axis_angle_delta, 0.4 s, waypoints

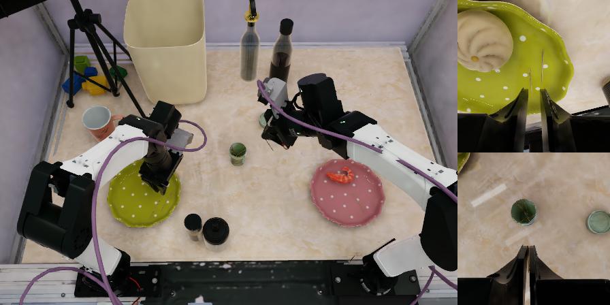R 315 -51 175, 39 72 -57, 87 -50 -4, 1. L 224 212 65, 7 -6 -100, -45 -89 2, 11. Camera -159 30 953, 48 1 -88, -1 -100 -1

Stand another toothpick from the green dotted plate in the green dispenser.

right position: 2.4 7.5 0.3; rotation: 0.69 -0.43 0.58 24.3; gripper: 0.0
left position: -0.5 1.0 -2.1; rotation: 0.65 0.40 0.64 4.2; gripper: 1.0
